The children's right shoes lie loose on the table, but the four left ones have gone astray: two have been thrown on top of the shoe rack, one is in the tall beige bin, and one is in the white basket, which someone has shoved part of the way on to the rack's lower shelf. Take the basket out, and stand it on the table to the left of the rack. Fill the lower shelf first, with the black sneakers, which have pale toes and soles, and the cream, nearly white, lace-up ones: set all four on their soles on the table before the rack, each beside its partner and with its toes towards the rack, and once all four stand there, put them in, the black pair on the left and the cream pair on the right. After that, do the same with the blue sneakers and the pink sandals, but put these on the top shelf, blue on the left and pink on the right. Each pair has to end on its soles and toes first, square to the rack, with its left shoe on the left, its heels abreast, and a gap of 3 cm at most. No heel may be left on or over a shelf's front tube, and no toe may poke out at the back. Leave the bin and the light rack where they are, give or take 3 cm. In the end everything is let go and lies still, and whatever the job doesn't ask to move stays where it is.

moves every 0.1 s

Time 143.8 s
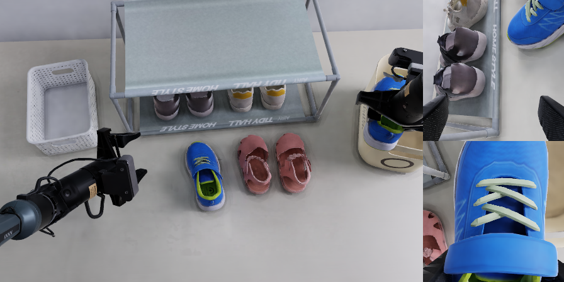C565 R584664338505598520596501471060 L460687332553554565510573432082

R473493485502499501490 L491501495494489497500
R468494480 L490501493494487496500
R475494486502499501490 L492502495495490497500
R474496487501499502490 L491501495495490496500
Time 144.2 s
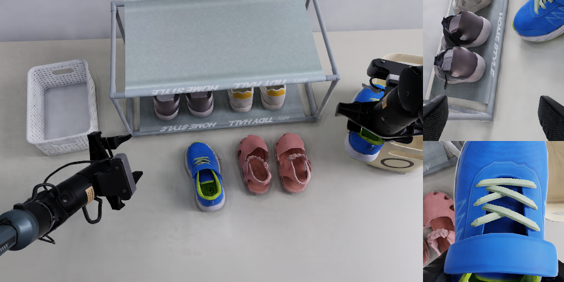C565 R574664333504598519596501473060 L457686331547555569521569431082

R472498487 L491501494495490496500
R466501483500499502490 L489501493494488496500
R473499488 L492502494495490497500
R473500492500499502490 L492502494495490496500
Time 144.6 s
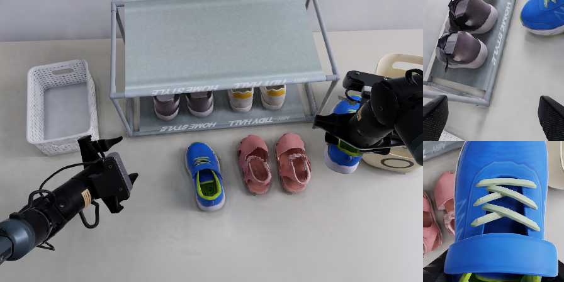C565 R564666328502599516597501476060 L453686329541556572532565431082

R469501494500499503490 L491501494495489496500
R463504492499498503490 L489501493494488495500
R471504494499499503490 L492501494495491497500
R469507496498499503490 L491502493495490496500
